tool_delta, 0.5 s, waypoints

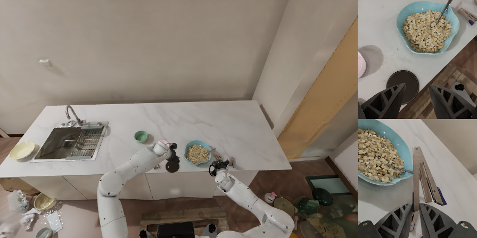R 266 1116 648, 4 51 86, 72 -61 33, 7. L -41 1047 639, 33 87 37, 74 1 -67, 30. Camera 1250, -1 72 69, 100 2 0

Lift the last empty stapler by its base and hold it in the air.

R549450497500521480493 L504507500495499509501
